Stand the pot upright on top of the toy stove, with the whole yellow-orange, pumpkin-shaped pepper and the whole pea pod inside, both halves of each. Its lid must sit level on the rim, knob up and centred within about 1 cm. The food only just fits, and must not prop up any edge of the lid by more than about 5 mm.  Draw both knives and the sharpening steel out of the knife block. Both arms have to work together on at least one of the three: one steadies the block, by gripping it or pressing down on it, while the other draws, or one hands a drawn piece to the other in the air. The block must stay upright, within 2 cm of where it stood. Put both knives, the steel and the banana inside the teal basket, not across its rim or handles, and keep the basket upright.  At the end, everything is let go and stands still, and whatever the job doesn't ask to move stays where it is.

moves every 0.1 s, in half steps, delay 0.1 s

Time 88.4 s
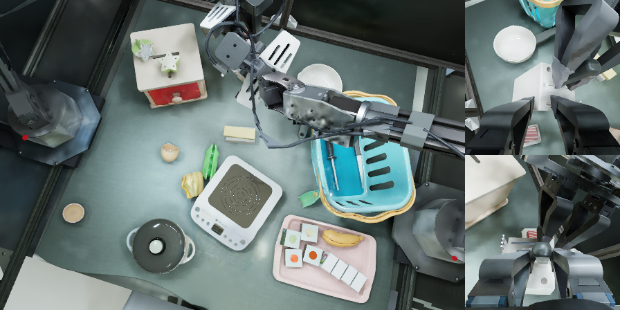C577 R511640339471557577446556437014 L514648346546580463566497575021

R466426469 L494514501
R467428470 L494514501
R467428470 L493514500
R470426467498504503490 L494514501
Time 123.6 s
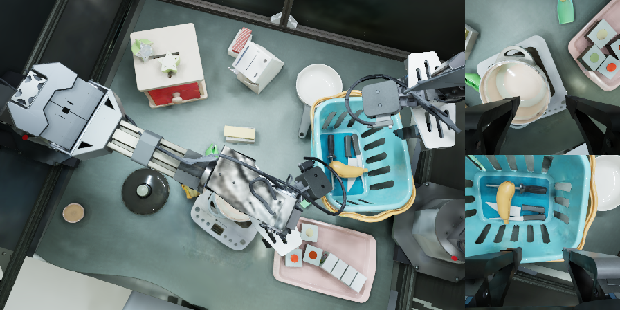C577 R580635300497600509510510401046 L514651257500600506454495589062

L461454508509544494500
L453468512511544496500
L449478517511546496500
L445486519511546496500
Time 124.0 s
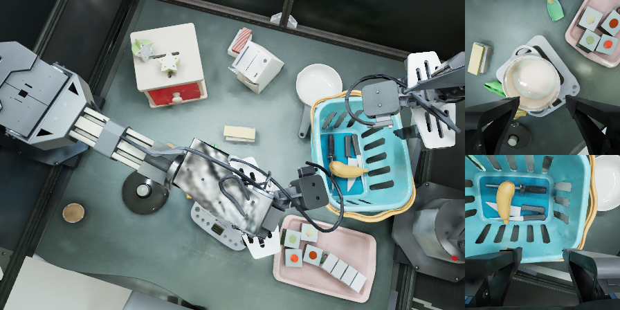C577 R580635300497600509510510401046 L507643260507599510479491597062

L444496520511546496500
L443502522510544497500
L444510520510544497500
L443518519512546497500
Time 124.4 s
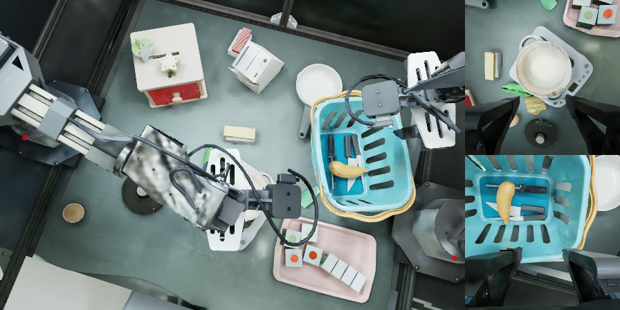C577 R580635300497600509510510401046 L498640264513598513506486599062

L444526518512546497500
L442532516511546498500
L445538516511546498500
L447542517512546497500
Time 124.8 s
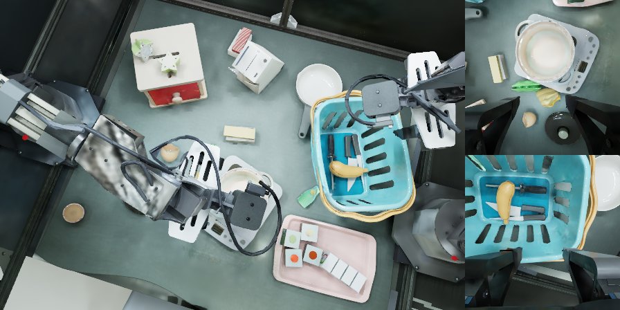C577 R580635300497600509510510401046 L489643268521597514532480592062

L449550514511546498500
L450552512511546498500
L457556513511546498500
L464554511511542498500
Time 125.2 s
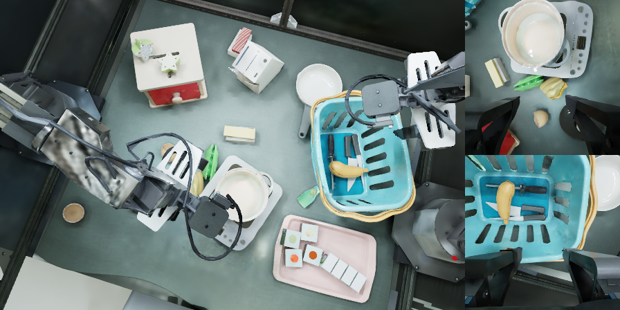C577 R580635300497600509510510401046 L481649271529595512558472577062

L476544505510530500500
L480542503509526502500
L484542501509528502500
L486544502509528502500
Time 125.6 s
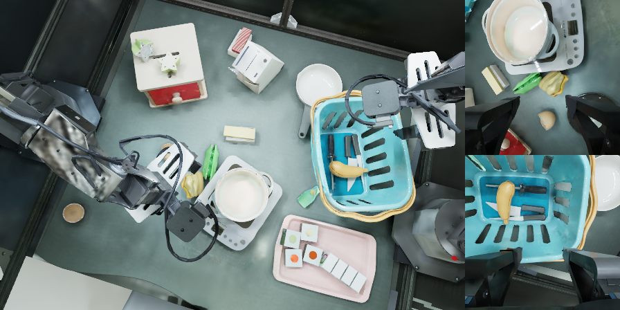C577 R580635300497600509510510401046 L479653272533594511567469567062

L487538500508520503500
L488534499506518502500
L489534502508520503500
L490536500508522503500
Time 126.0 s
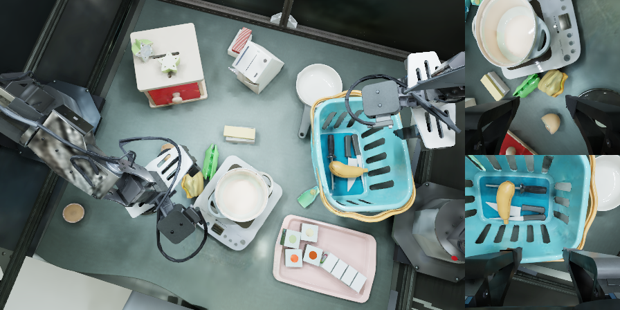C577 R580635300497600509510510401046 L478656272536593509575466556062

L489536502508522503500
L490534500506520502500
L490530500505512504500
L491526498505506504500
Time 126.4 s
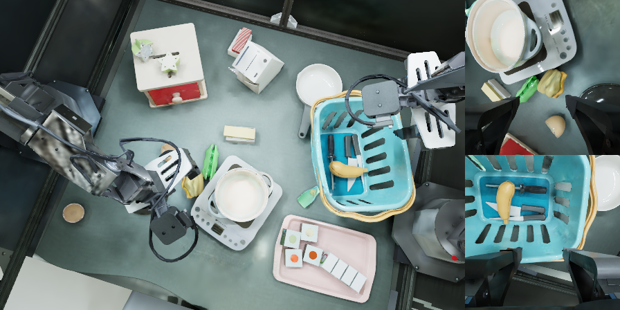C577 R580635300497600509510510401046 L478657272538592507579464549062

L490524500504502505500
L490524500505502506500
L488522499504502505500
L490522500504502505500
L492522501504502505500
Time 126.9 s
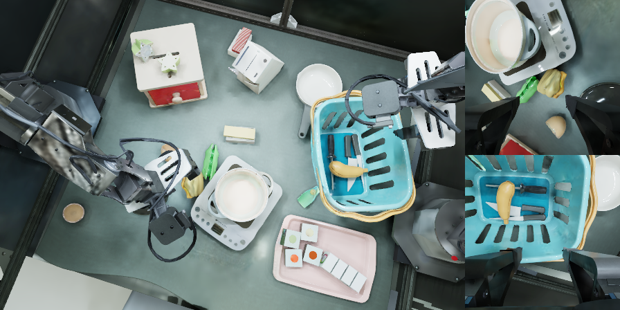C577 R580635300497600509510510401046 L478659272537592508580464548062

L496516499
L496510499
L498506499
hold
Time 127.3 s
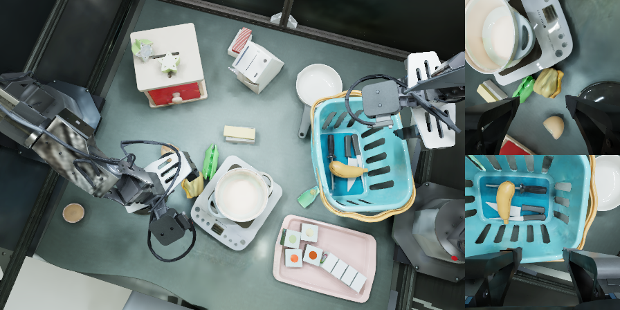C577 R580635300497600509510510401046 L477660272536593509581464547062

hold
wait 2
L502508501504514498500
L502518501505528496500
L502524501508538496500
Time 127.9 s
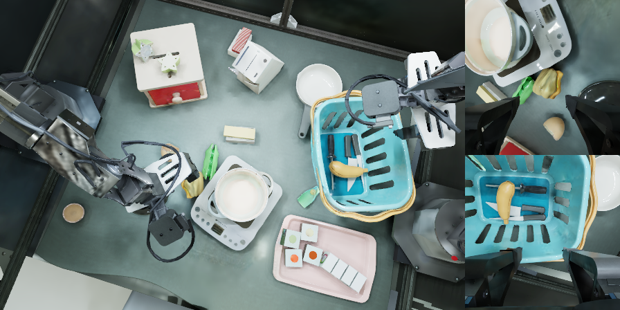C577 R580635300497600509510510401046 L477662272538592507585463538062

L503526502508540496500
L503524502508538496500
L506524505508534496500
L507528508505520496500
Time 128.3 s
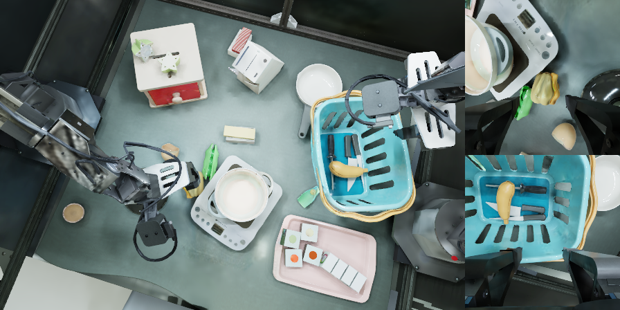C577 R580635300497600509510510401046 L477666271541591501590459516062

L508530509503508500500
L508528509
L506518509
L506516509
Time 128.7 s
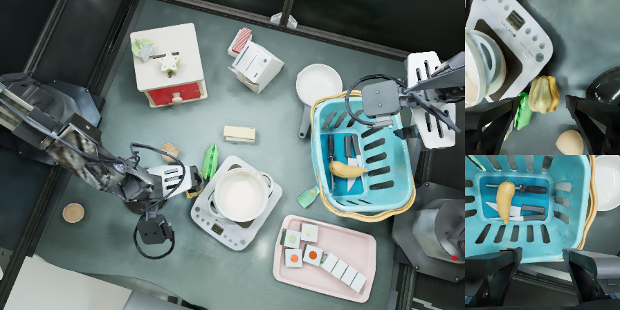C577 R580635300497600509510510401046 L478670271541591501590459512062

L506514509
L506516509
L506516509
L506516509
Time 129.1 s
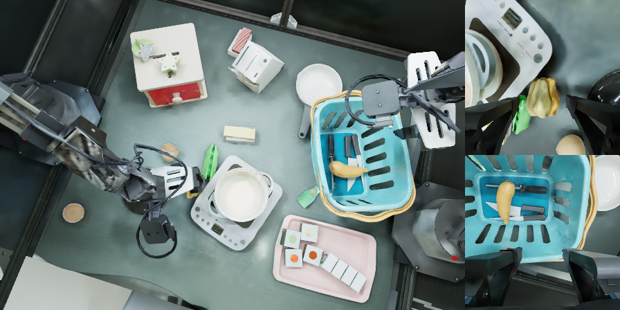C577 R580635300497600509510510401046 L479672271541591501590459512062

L505514506
L503510510
L501506508
L501502508
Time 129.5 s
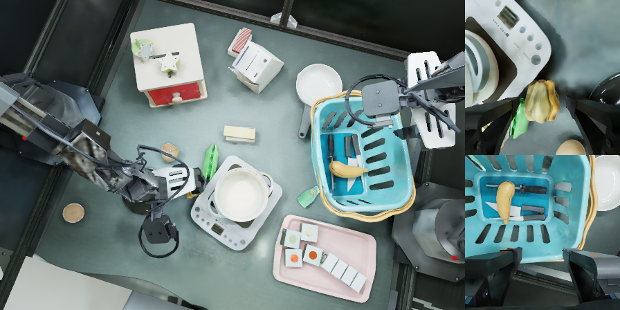C577 R580635300497600509510510401046 L479674271541591501590459512062

L501502508
L500502510
L501500508
L502502507
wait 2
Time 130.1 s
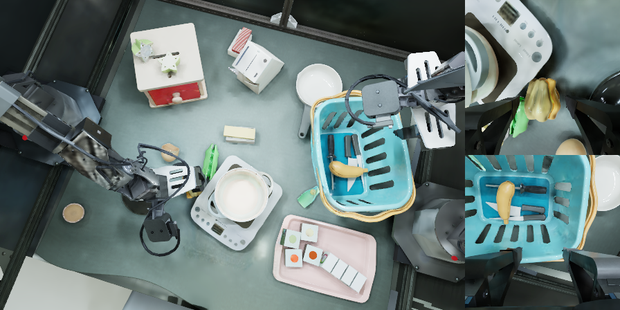C577 R580635300497600509510510401046 L480674272541591501590459513062

hold
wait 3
L500500500500500500460
L500500500500500500460
L500500500500500500460
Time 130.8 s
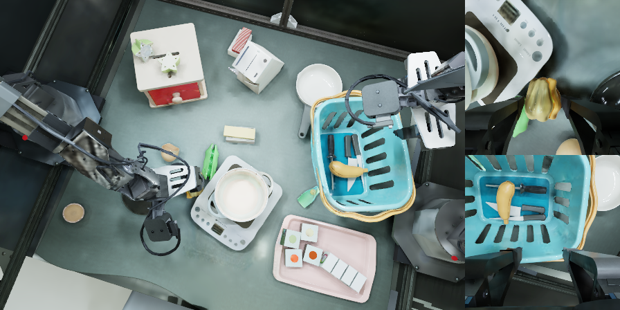C577 R580635300497600509510510401046 L480674272541591501590459513047

L498500499500500500460
L500500500500500500460
L500500500500500500460
L491480506
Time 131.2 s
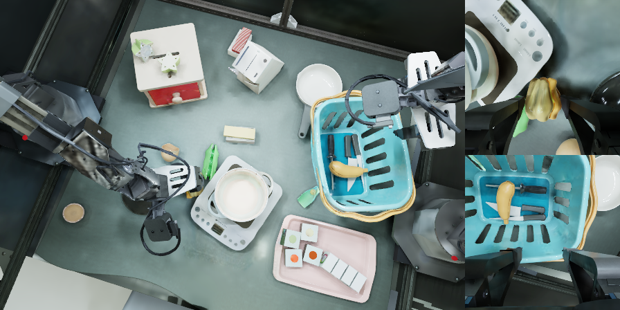C577 R580635300497600509510510401046 L479674272541591502590459513047

L484460508
L490428510
L499406504
L530390493497490498490
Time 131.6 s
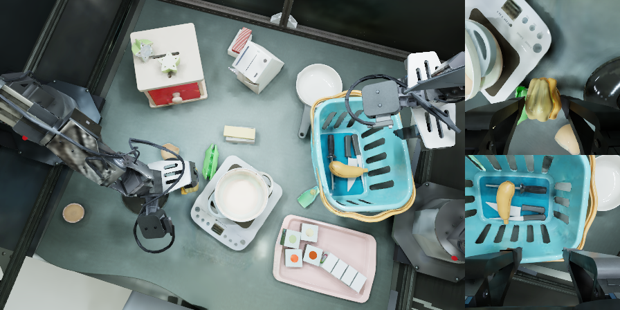C577 R580635300497600509510510401046 L477666274540592503591460512047

L556382482495480496490
L574400476495474496490
L577424475497474498490
L577440475497472500490
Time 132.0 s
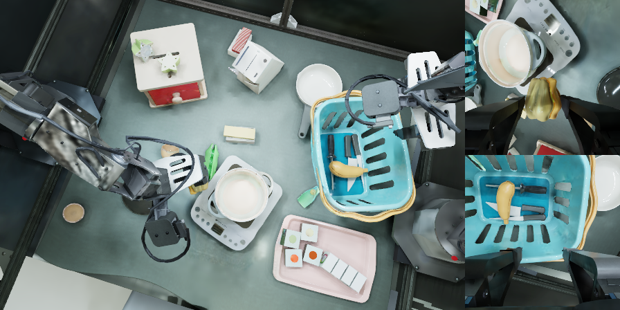C577 R580635300497600509510510401046 L487651271539592507588460525047

L553458483498482499490
L558472484498478499490
L570476478497472498490
L567478481497474498490
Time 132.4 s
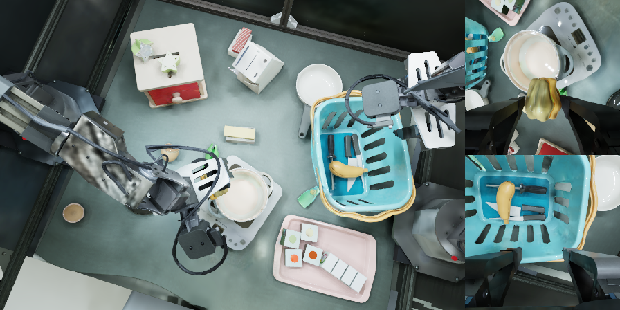C577 R580635300497600509510510401046 L497647268536592513584462538047

L565492484497474498490
L562504485498468499490
L551516489498478499490
L539522495498490496490
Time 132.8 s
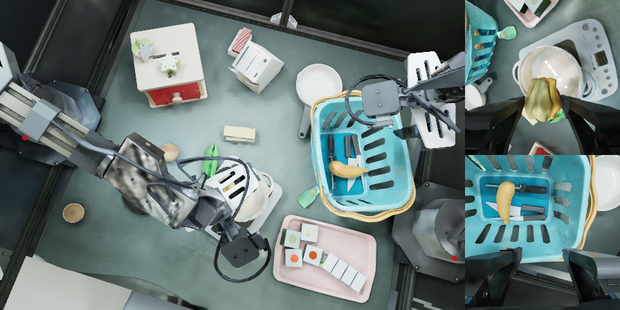C577 R580635300497600509510510401046 L506651266532593518577463552047

L527524501
L524524501498500493490
L516526502
L510524503
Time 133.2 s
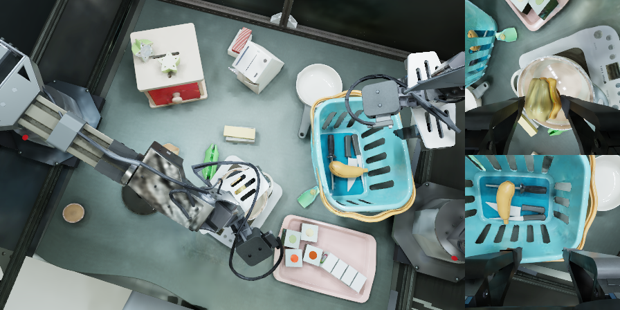C577 R580635300497600509510510401046 L509657266533593518576463553047

L508520503
L506508502
L508504503
L506504505
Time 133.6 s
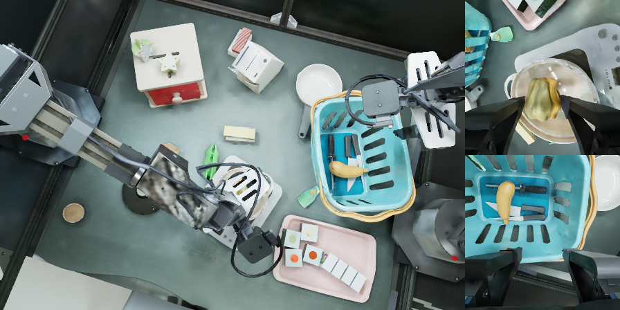C577 R580635300497600509510510401046 L510661267533593518576463553047

L506506502
L506506502
L506506502
L505506504
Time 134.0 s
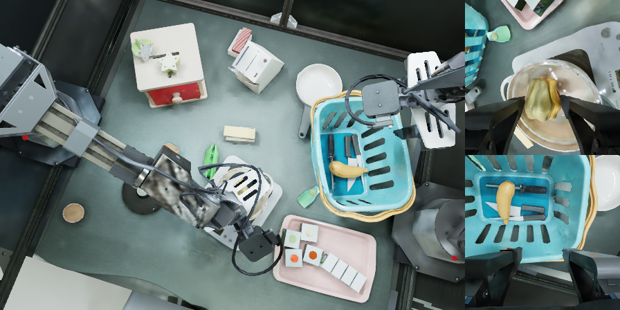C577 R580635300497600509510510401046 L511664267533593518576463553047

L505500504
L503494502
L502494501
L503492500
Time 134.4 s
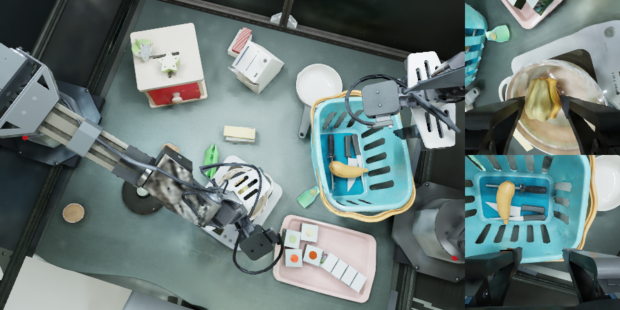C577 R580635300497600509510510401046 L511665268534592518576462553047

L502492501
L502492501
L501494498
L503494500
L503494500
L501494498
L501494498
L501494498
L501494498
L501496498
L501496498
L501494498
L501494498
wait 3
L500498500500500500514
L501498498500500500510
L500500500500500500508
hold
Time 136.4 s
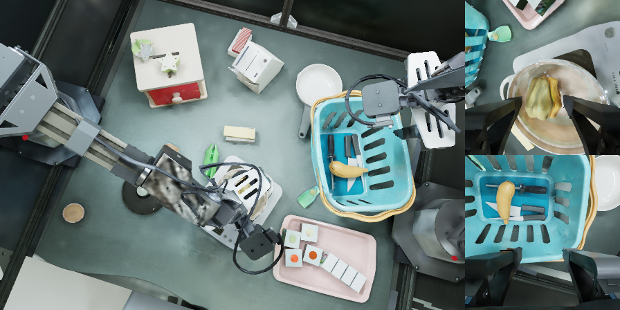C577 R580635300497600509510510401046 L511664268534592518576462553055

hold
hold
L497476498
L492454494
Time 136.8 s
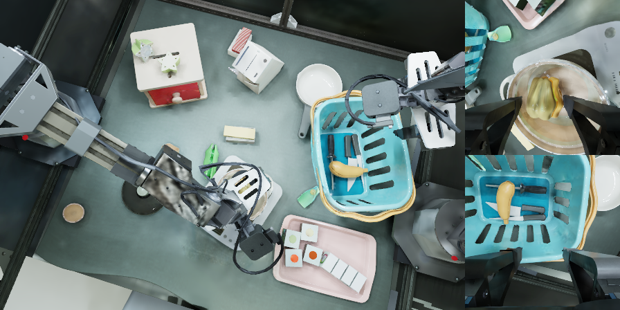C577 R580635300497600509510510401046 L511664268533592518576462553056

L489430492499506502500
L487420490496510502500
L474430511493520502500
L463444532492528504500
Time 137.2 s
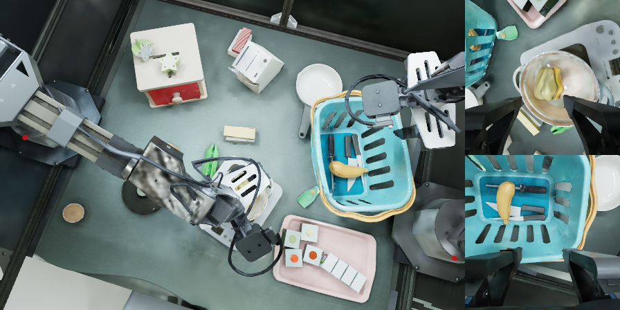C577 R580635300497600509510510401046 L508652268533593515580464549056

L466466542494522505500
L466492555494522505500
L460512560492526507500
L462516556492524507500
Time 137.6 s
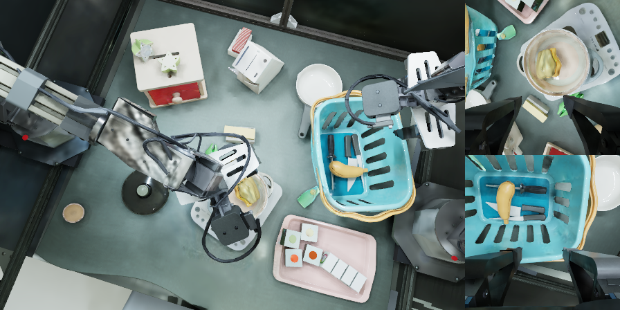C577 R580635300497600509510510401046 L502647276533594506588467535056

L463532555492522507500
L460548552494526508500
L463550545494524508500
L467556540491524508500
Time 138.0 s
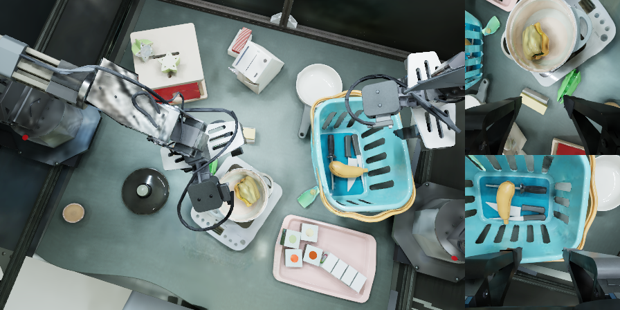C577 R580635300497600509510510401046 L496653287530595497594471519056

L467562533491526508500
L473554525494522508500
L479550517494520508500
L483548509493520510500
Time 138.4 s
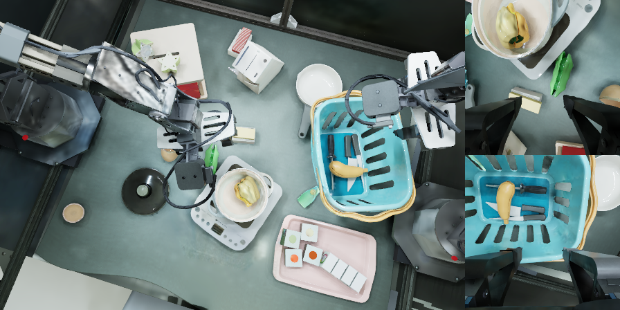C577 R580635300497600509510510401046 L493659291527596490596473506056

L483550509493518510500
L484550508494514511500
L486546502496514509500
L487540500496512509500
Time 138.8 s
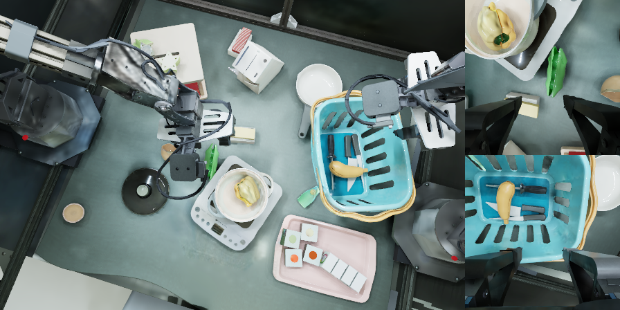C577 R580635300497600509510510401046 L492663292524596484597475495056

L488540499497512510500
L490540500497510510500
L488538499496510512500
L490536500496512509500
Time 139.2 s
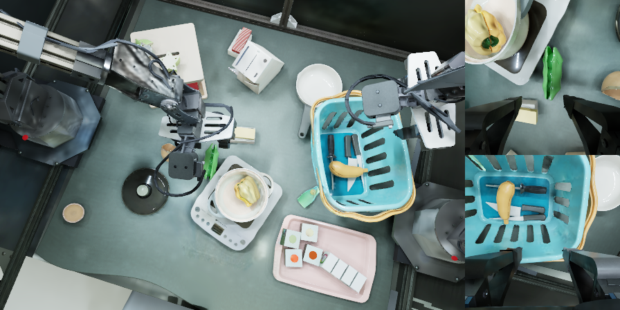C577 R580635300497600509510510401046 L491667292521596481597477488056

L492528501497506508500
L493522500498502506500
L492520497498500506500
L494520498498500506500
